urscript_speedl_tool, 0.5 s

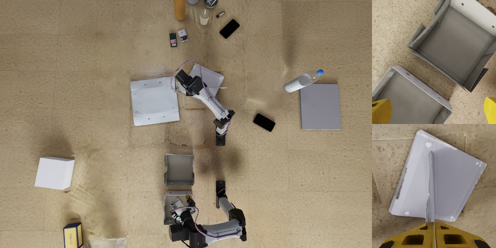R 33 972 308, 2 95 31, 1 -31 95, 0. L -31 947 -373, -30 87 39, 80 0 60, 78. Camera 1237, 0 100 8, 100 0 0

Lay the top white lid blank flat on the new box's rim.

speedl(in_tool([-0.043, 0.012, 0.045, 0.04, 0.00, 0.00]), a=5) # right
rq_move(220) # right
speedl(in_tool([0.000, 0.000, 0.000, 0.00, 0.00, 0.00]), a=5) # left
rq_move(40) # left
